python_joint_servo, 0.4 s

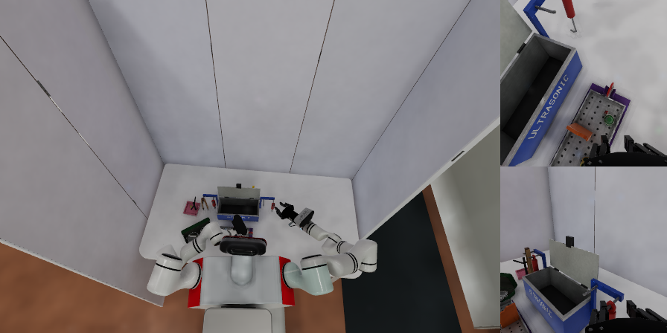R joints 16 72 -155 -76 -140 35 195, 398 -182 155, 69 64 -34, 68 -74 0, 31. L joints -22 -120 131 109 -17 -90 1, 253 39 77, 25 -21 -94, -89 -42 -15, 27. Camera -186 -14 1447, 54 -1 -84, 0 -100 1
right.servo_j([0.284, 1.254, -2.711, -1.325, -2.442, 0.616, 3.407])
right.gripper.move(0.031)
left.servo_j([-0.381, -2.099, 2.289, 1.907, -0.290, -1.571, 0.017])
left.gripper.move(0.027)

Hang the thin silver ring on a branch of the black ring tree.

right.gripper.move(0.032)
left.servo_j([-0.556, -2.132, 2.196, 1.761, -0.396, -1.594, -0.137])
